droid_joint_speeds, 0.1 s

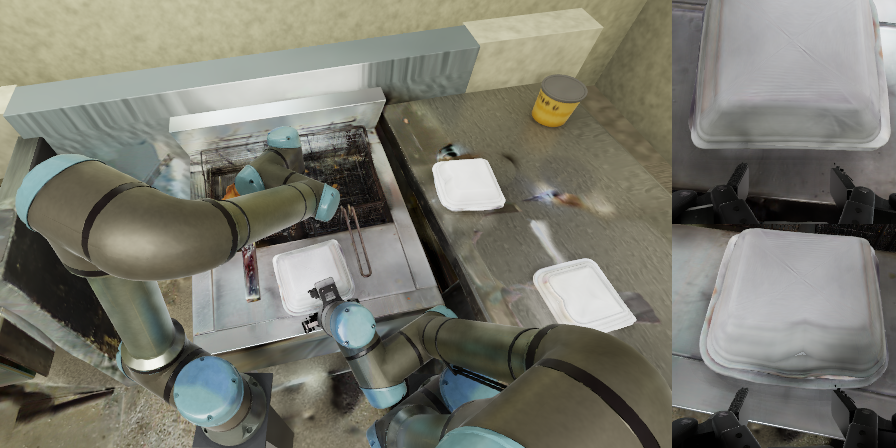R joints 123 -100 160 -179 -94 188, 214 36 60, 43 20 -88, 42 -91 0, 69. L joints 62 -77 115 -119 -100 -44, 442 109 67, -24 -7 -97, -30 95 0, 69. Camera -150 -7 982, 57 2 -82, 1 -100 -1

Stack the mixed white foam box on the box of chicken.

[0.25, 0.73, 0.09, -0.94, -0.31, 0.38, 0.22, -0.01, 0.05, 0.05, -0.12, 0.00, -0.01, 0.22]
